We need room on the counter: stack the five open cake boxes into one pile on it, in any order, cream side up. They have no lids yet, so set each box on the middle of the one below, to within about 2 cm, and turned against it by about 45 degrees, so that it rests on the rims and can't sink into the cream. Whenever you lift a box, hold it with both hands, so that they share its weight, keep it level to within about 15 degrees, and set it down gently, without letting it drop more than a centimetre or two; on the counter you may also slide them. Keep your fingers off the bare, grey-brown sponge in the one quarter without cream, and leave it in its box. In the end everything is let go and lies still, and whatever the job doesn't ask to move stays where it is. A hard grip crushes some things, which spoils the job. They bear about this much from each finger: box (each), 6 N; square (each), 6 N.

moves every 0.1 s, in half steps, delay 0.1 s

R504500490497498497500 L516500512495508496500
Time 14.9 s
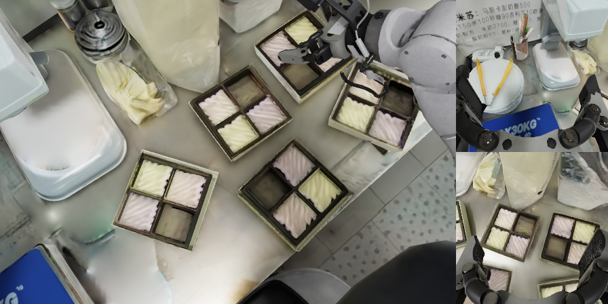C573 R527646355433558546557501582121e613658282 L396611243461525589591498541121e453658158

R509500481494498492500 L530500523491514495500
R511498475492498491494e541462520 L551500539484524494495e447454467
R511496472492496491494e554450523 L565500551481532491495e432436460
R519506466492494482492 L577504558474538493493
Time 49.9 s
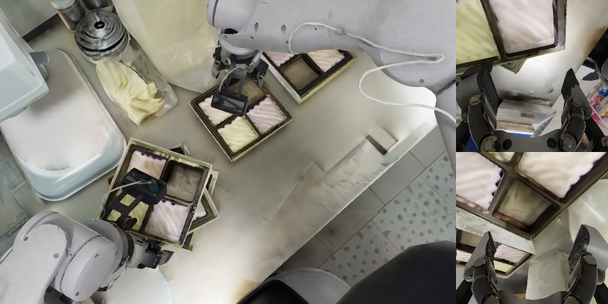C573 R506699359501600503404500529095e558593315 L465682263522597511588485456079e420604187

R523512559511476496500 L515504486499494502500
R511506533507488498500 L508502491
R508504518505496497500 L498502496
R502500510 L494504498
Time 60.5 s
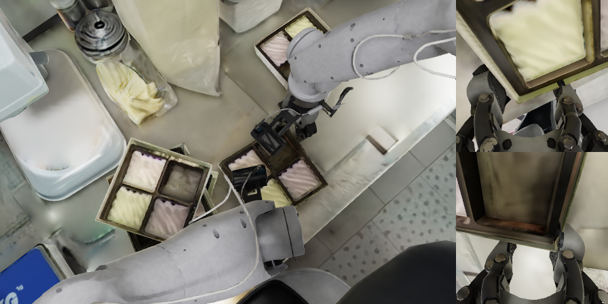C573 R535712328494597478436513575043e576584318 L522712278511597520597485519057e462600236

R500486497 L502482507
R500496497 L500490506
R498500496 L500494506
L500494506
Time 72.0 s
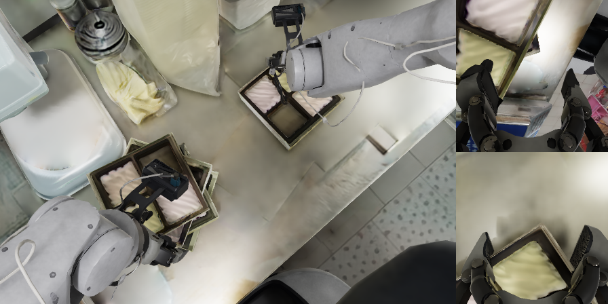C573 R535713378491582557599499517100e577594320 L472673265523597509584485447079e434565200

R486506406496482499500
R489506406496482499500
R492506406497480500500
R497506405497480500500
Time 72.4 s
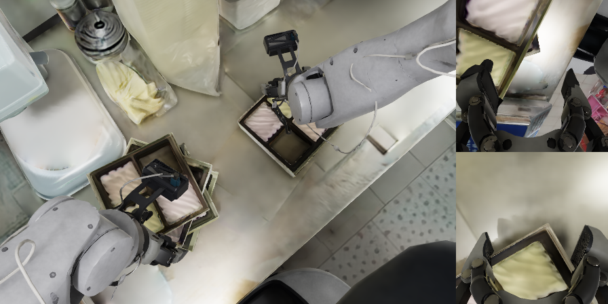C573 R532713361484582555595499530101e579591319 L472673265523597509584485447079e434565200

R501508403496482499500
R503508410496484499500
R507508416496484499500
R508506433496488499500e514506502
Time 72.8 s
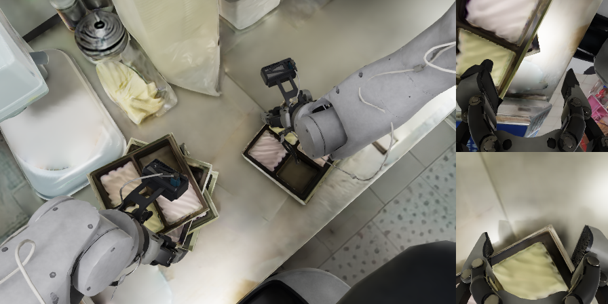C573 R531713345476582553591499542101e580590319 L472673265523597509584485447079e434565200

R510506443497490497500e514508502
R514490462494490498500 L516500512
R519476472491486498500 L533500523500504500500
R528452482490478499500 L561498542500508500500
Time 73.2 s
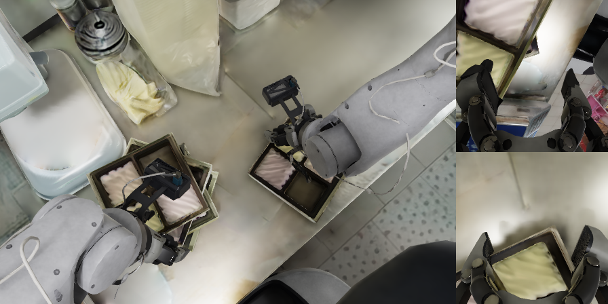C573 R533712336473583548587499550101e583587318 L474673266523597508583485447079e435565203

R537438479487472497500 L576498555500508500500
R558446473484462494492 L597496568501512498500e539532574
R566458470482452493492 L606498573501512498500e544544578
R580480469482448487490 L613514577501512498500
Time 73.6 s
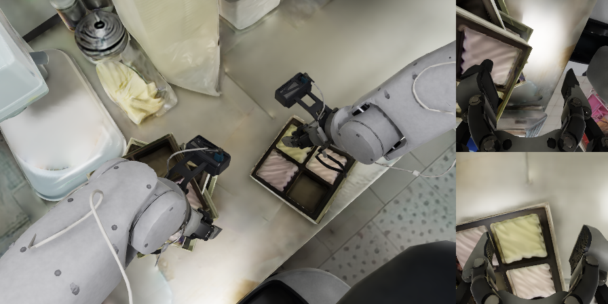C573 R540703330465589530571504570096e590573313 L489673277523597506580485442079e443569215

R579490470483446486494e512456474 L612530573501512498500
R581496470483448483487e507472482 L592564561501510498500
R579498470486450483490 L576592550501508498500e554598563
R568498474490454484494 L553602533e540604545
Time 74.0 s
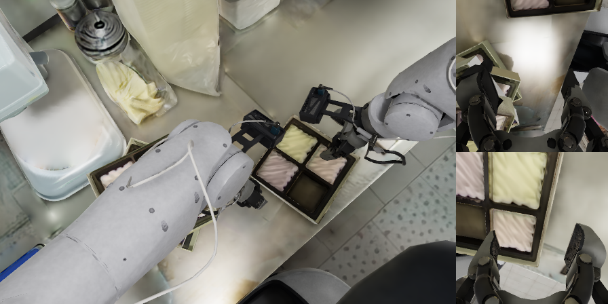C573 R557701320469595502535510593080e591563308 L509685291523597506575486435079e456582231

R561500476490460484500 L547594525497502497500
R544500483492470488500 L531570519
R535500488495478490500e501498498 L519556514500502500500
R518500492497490495500e507500498 L509528508e506538502
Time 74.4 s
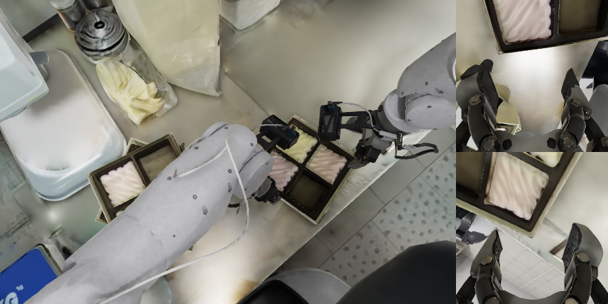C573 R566701316478597491515513598080e588561307 L516699295524597504574484435079e463596237

L505510504e496524499
L503498505
L498496506
L497498503
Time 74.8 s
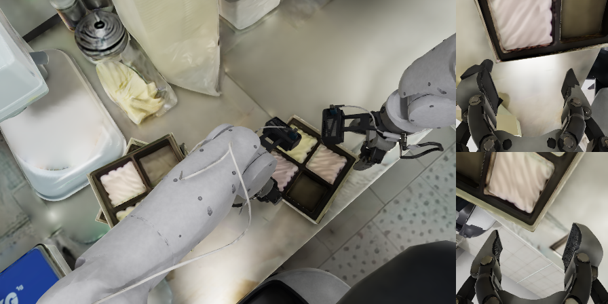C573 R568701316479597489513513598080e589561307 L517701295524597504574484434079e463600237

L497498503
hold
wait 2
R502502489502510501500 L495502506
R506506478502520501500 L488504511500504500500
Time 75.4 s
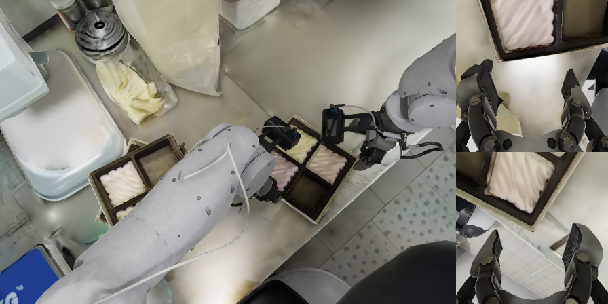C573 R568701316479597490514513598080e589562307 L517701295524597504574484434079e463600237

R509516465497526500500 L484514513
R509522465497526500500 L485526511500504500500
R507534474498516499500 L492538506e503544497
R506544481498508499500 L495546503e504552495
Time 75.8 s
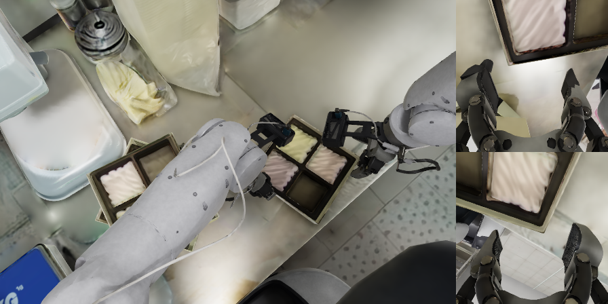C573 R569705311478597494531513594080e593565309 L513705299524597504572486432079e464604237

R501546490e522546524 L504546498
R502542494e523546520 L503542497
R493530496 L507530498
R484520497 L507522498
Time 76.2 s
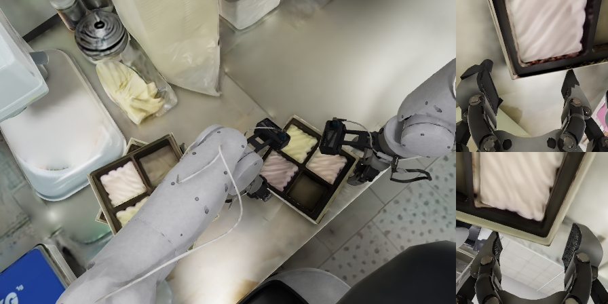C573 R569712310477597494532513594080e595571312 L513712298525597504572484432079e465611236

R479510497 L507510501e504524495
R480504499 L507506498e500524494
R489502498500500500495 L510502501498498499495
R494502500500500500495 L504502501500498500495
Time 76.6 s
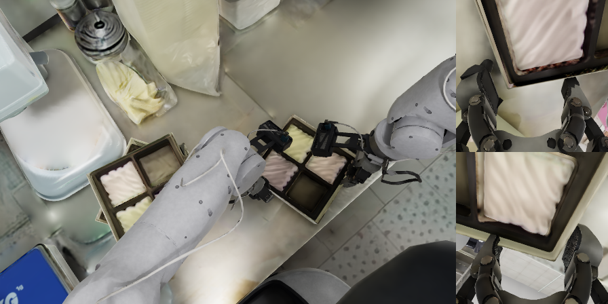C573 R566714309477597494532514594079e595574313 L515714298524597504572485432079e466614236

R496502502500500500495 L503502500500500500495
R497502503502500501495 L504502498500502500495
R499502502502500501495 L501502498500500500495
R500502500500500500495 L501502498500500500495e497516495
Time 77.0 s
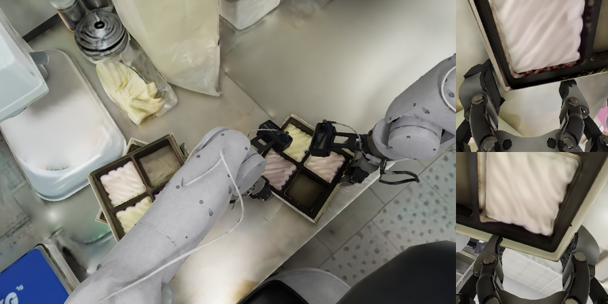C573 R565714309477597494532514594072e594574313 L515714299524597504572485432072e466615236

R501502498500500500495 L501502498500500500495e497518495
R500502500500500500495 L504500498498500499495
R500500500500500500495 L500500500500500500495
R500500500500500500495 L499500502502500501495
